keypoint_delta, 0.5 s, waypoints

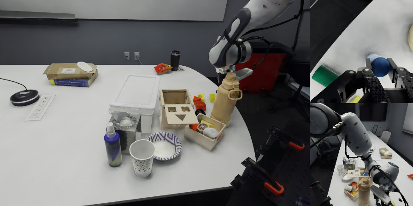R 393 540 814, 17 96 -22, -76 -1 -66, 30. Camera 592, 2 56 83, 100 -3 0

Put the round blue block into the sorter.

R496477497479498481524499520
